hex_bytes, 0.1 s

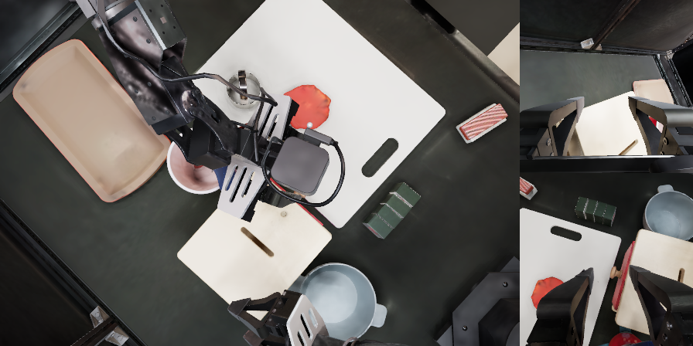R 54 582 38, 62 74 -26, -38 0 -92, 39. L -20 580 -148, -85 53 7, -31 -59 75, 53. Camera 741, 0 100 8, 100 0 0

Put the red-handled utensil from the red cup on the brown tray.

7CC7EC73C92D85D757473800800800800800800000
